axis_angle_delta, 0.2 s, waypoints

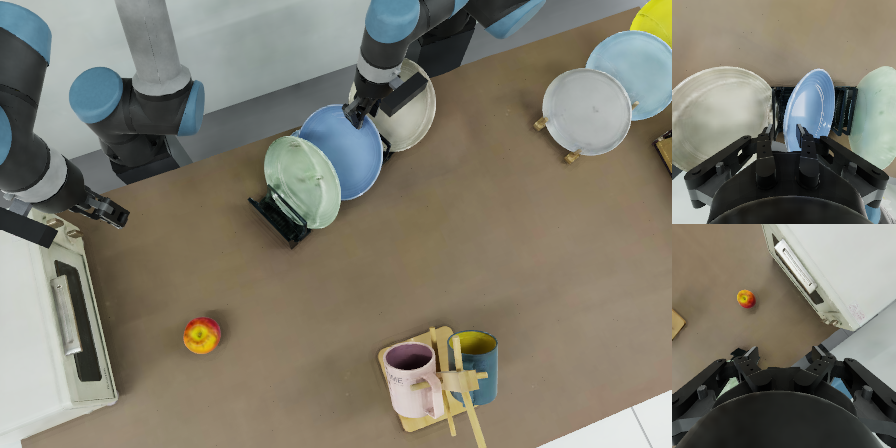R 337 -390 314, 0 2 -100, -67 -74 -2, 85. L 247 102 127, 5 -12 -99, 38 -92 13, 36. Camera 687 -132 1078, -25 10 -96, 36 93 0

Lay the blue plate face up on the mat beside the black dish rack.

right position: 0.0 0.0 0.0
left position: 0.3 0.0 -0.6; rotation: 0.93 0.35 0.14 0.5; gripper: 3.6
